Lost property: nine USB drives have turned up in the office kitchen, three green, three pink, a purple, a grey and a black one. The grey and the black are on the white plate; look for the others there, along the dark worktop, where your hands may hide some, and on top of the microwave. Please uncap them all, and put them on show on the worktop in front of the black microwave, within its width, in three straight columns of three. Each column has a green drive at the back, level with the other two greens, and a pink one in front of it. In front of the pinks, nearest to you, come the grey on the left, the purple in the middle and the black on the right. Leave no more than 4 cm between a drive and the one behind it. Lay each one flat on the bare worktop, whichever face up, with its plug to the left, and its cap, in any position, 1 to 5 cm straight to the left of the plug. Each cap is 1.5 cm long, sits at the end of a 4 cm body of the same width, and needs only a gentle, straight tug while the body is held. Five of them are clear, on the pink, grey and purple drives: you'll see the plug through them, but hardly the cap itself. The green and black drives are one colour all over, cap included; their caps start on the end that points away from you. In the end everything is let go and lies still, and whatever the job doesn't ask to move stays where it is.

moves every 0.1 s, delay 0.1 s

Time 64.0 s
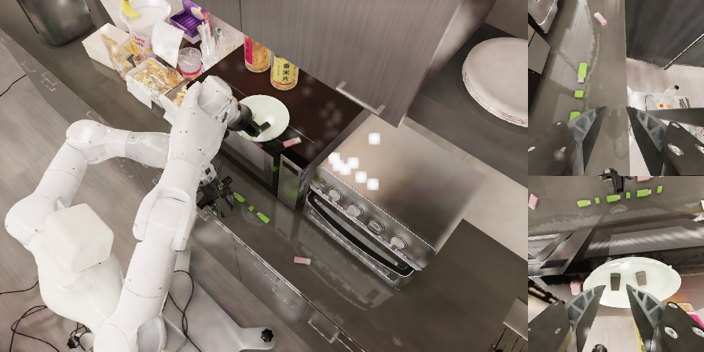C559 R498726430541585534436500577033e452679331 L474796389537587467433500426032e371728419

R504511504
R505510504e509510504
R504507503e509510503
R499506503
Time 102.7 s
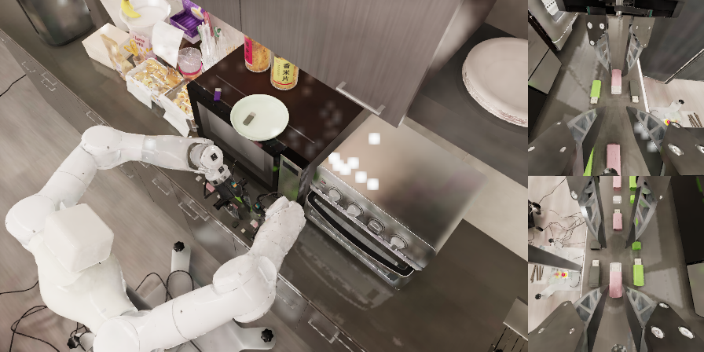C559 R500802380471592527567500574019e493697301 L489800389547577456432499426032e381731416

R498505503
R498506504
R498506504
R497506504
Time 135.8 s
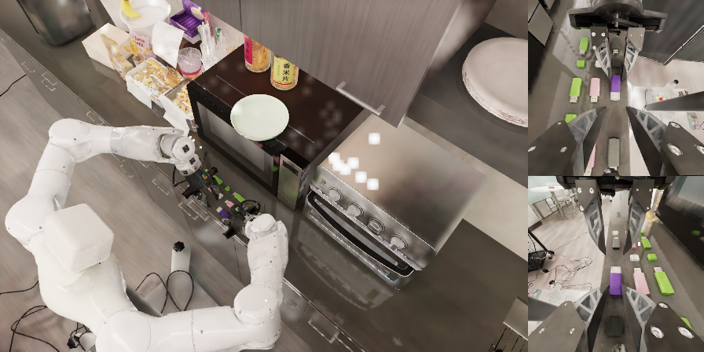C559 R469804394443563552568500574018e500721292 L461799401537587467433500426032e358729420

R500502500
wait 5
R499501500500499500490 L505508497
R499501501500498500490 L509516493
R498501501500497500490 L507515492
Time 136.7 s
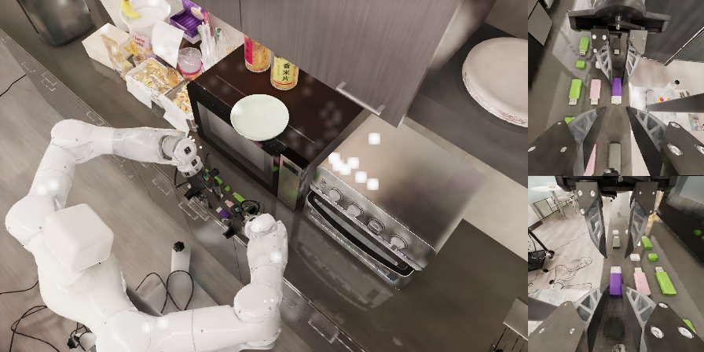C559 R469805394442563552567500574018e500722293 L463802400537587467433501426032e360730420

R498500502 L504511495
L503508498
L501507498
L500504499499500500468
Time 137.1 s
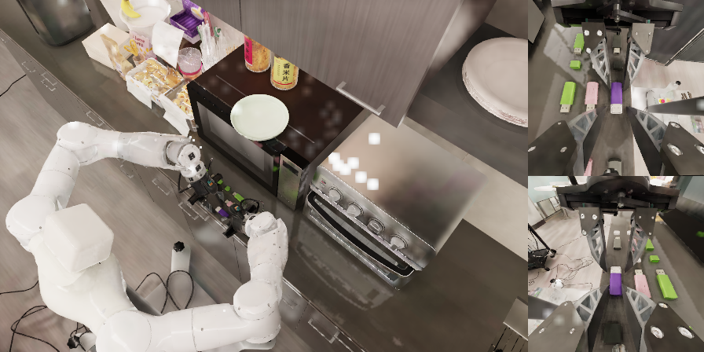C559 R468805395441563551566500576018e500722294 L464805398537587467433500426032e362732420

L499502499499501500468
L499501500500501500483
L500501500500500500483
L500501500500500500483
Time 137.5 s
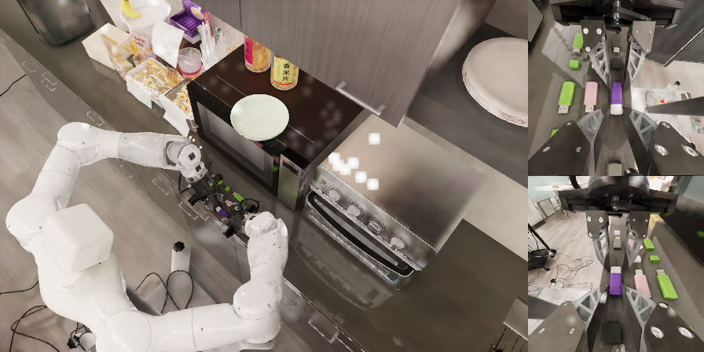C559 R468805395441563551566500576018e500722294 L464806398537586466433500426017e362732420

L494501504
L490501508
L490501508
R501501499 L492501506
R501502499 L493501506
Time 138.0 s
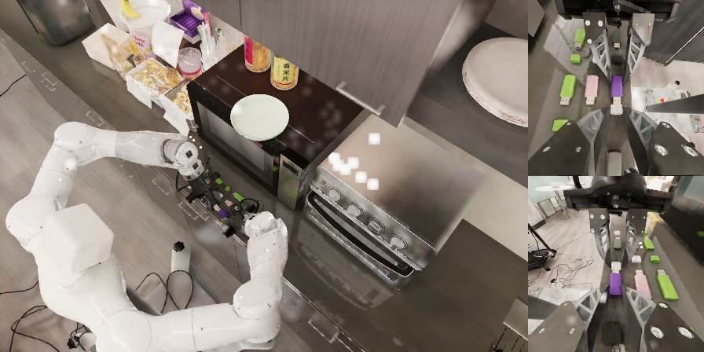C559 R468805395441563551565500576018e500722294 L461806401537586466433500426017e360732420

R501502499 L493501506
R501502500 L494501505
R501502500 L493501505
R500503500 L493502505
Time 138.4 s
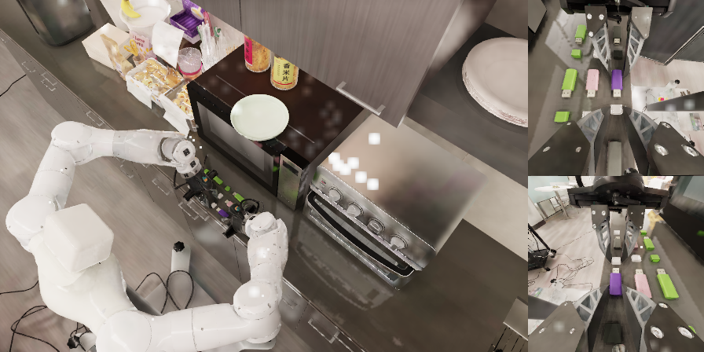C559 R468805395441563551566500575018e500722294 L459806403537586466433500426017e358731420

R500502500 L495501504
L497501502
L499500501
L499501501
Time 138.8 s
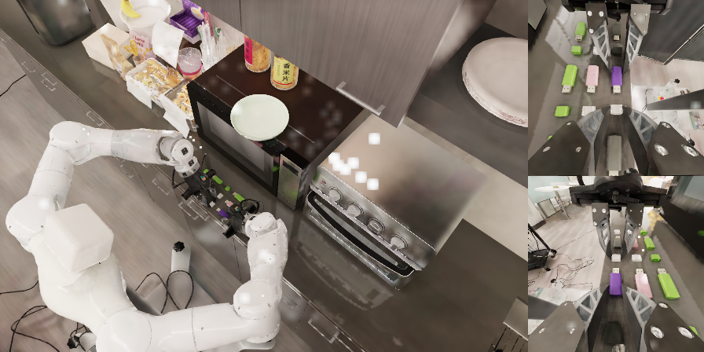C559 R468806395441563551565500576018e500723294 L458807404537586466433500426017e357731420

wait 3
R500500500500500500516 L499500500501501500516
R500500500500500500516 L499500500501500500516
R500500500500500500512 L499500500500500500512
hold
hold
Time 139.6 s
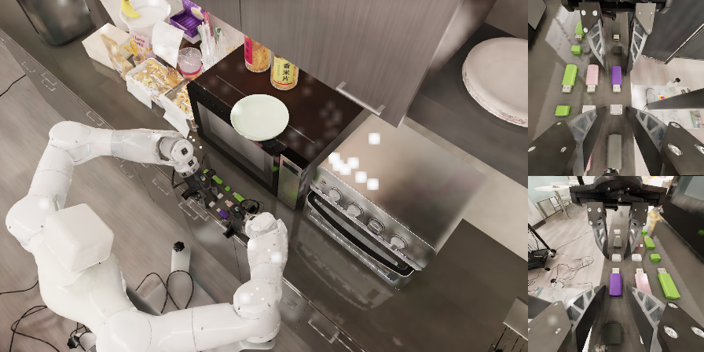C559 R468806395441563551565500576032e500722294 L458806404537586466433500426032e356731420

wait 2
R507493494 L495490504
R513485488 L491480508
R520475484 L486470516
R521470481 L480466520
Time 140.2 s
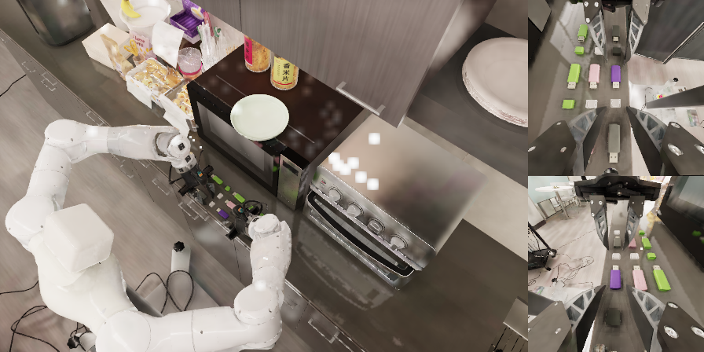C559 R473801390441563551565500576032e500720289 L454800407536587465432499426032e352728420

R524466480 L479467523
R524465479 L480471521
R522471481e500495476 L481476520
R519478483e500499480 L481479520
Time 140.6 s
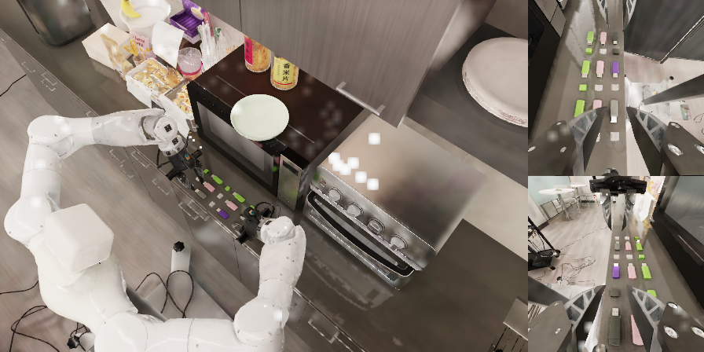C559 R483788382442564550565500576032e501715280 L445788416537586466432499426032e345723419

R512484489 L486486516
R508490494 L492491511
R505493496 L495494506
R505494496 L496494506
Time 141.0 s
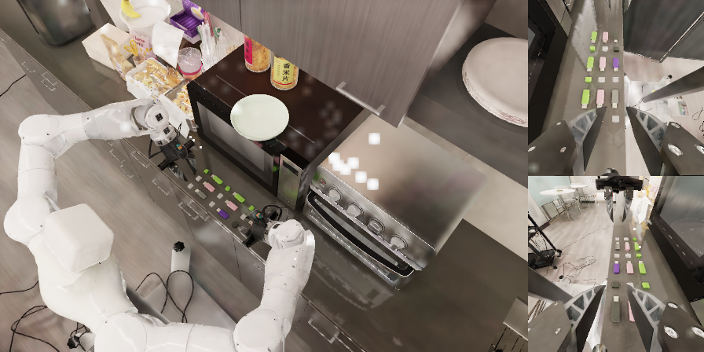C559 R486784378441563551565500576032e501714275 L440784420537586466433500426032e341721419

R505494496 L496495505
R505494497 L496495506
R505494497 L496495506
R504495497 L497495505
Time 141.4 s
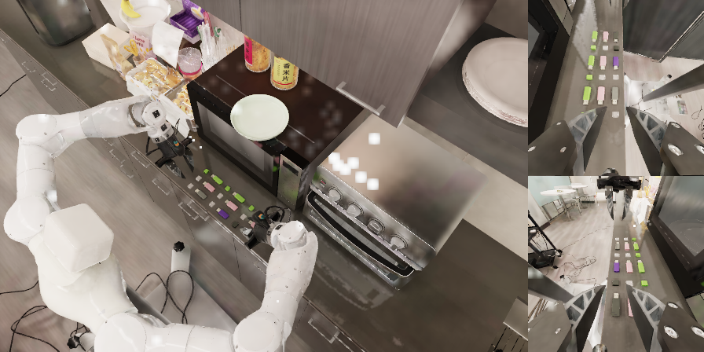C559 R488782377441563551565500576032e501714274 L438782422537586466432500426032e340721418

R503496498 L499497503
R501497500 L501498501
R500498500
hold
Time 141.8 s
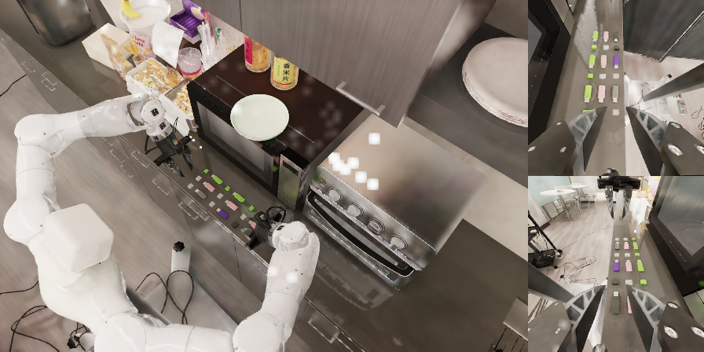C559 R489781376441563551566500576032e501714273 L438782423537586466433500426032e339721418

hold
hold
hold
hold
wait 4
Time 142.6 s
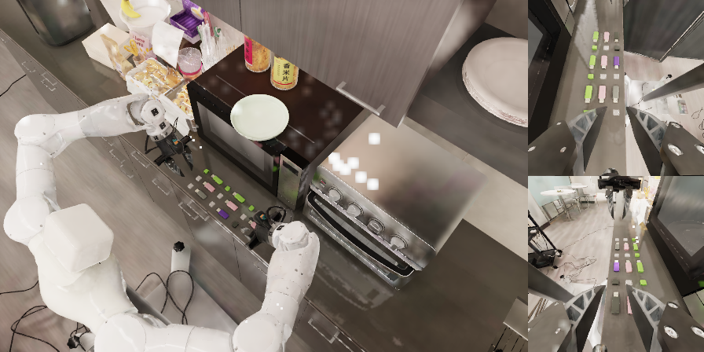C559 R489781376441563551565500576032e501714273 L438782423537586466433500426032e339721418

hold
hold
hold
hold
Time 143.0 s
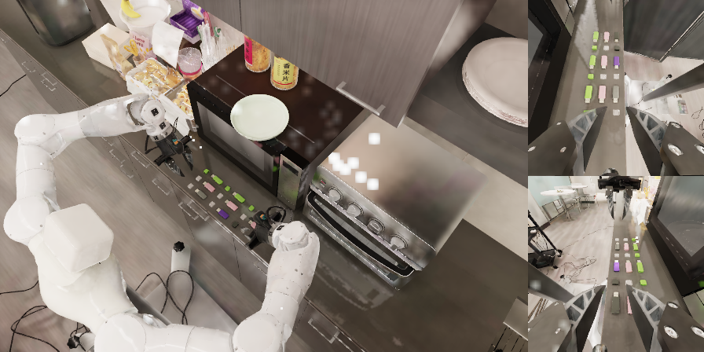C559 R489781376441563551565500576032e501714273 L438782423537586466433500426032e339721418

hold
hold
hold
hold
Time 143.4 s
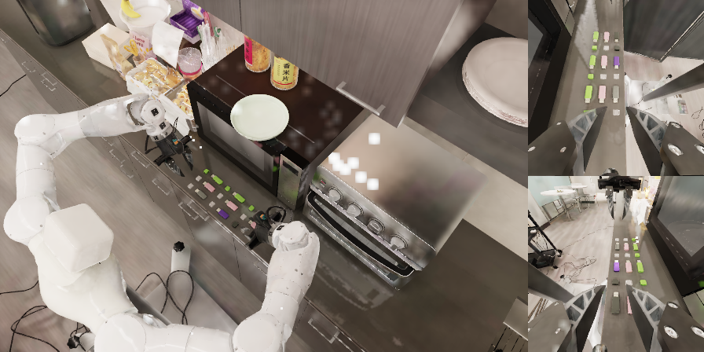C559 R489781376441563551565500576032e501714273 L438782423537586466433500426032e339721418

done
